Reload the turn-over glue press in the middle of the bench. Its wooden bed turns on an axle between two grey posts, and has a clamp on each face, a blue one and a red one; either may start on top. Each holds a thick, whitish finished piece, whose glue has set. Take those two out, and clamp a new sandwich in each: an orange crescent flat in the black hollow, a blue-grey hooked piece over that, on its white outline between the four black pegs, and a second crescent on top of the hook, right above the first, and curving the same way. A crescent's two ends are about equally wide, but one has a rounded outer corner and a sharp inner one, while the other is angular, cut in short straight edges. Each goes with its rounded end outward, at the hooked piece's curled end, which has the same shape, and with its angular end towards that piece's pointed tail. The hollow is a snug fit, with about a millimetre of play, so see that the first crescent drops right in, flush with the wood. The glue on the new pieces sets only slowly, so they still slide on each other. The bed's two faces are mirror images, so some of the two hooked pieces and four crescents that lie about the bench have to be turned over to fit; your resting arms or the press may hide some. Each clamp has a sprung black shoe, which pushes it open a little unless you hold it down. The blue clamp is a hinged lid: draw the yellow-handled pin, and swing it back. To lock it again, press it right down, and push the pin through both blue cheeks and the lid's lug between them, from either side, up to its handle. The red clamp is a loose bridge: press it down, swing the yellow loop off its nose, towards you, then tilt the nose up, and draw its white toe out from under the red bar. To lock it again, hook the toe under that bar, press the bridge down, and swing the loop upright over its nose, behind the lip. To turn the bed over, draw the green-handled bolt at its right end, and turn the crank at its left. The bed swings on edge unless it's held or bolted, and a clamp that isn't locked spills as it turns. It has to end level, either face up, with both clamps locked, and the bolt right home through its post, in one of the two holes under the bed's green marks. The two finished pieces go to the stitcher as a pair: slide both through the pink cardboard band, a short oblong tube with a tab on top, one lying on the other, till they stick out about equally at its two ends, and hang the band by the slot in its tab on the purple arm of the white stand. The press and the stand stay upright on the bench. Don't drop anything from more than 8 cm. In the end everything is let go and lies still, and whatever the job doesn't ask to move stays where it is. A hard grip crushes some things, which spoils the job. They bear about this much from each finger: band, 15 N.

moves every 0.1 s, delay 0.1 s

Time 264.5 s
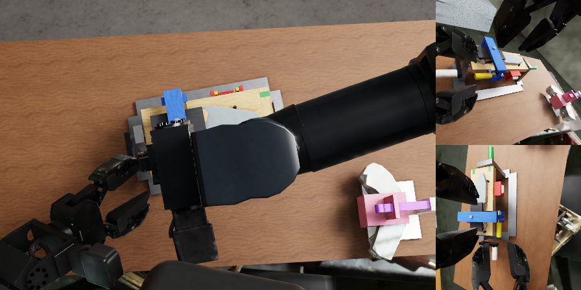C578 R484706292496597524402500482049e571629288 L466723284559561553510559420049e380669179

L484503507496499502500e500502502
L495499504
L499499501
hold
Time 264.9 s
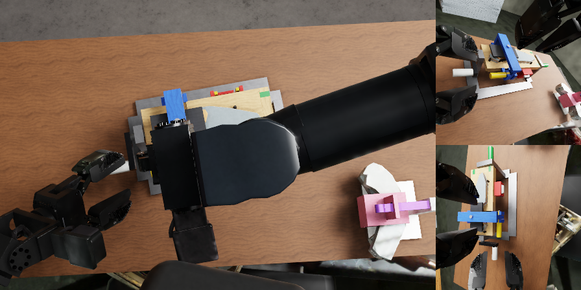C578 R484706292496597524402500482049e572630288 L460725285557566549510554416049e380671180

hold
R500500500498503502500e505504500
R502500502492511508500e517515498
R506501506484523514500e534529493
R515504514478533518500e546540486
R527508522474541519500e556546476
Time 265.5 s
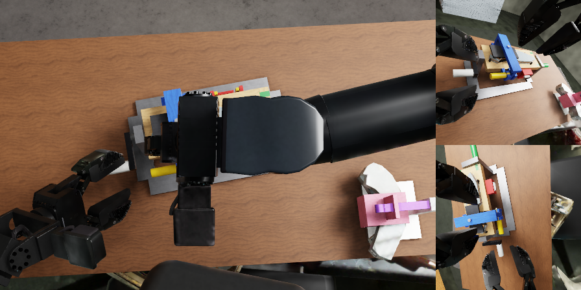C578 R486706294486598510401486506049e581637285 L459725286556566550510554417049e380671180

R545515530473547518500e560546464
R562523532475550514500e560540454
R578529528477550509500e555529448
R585531519480545505500e548517447
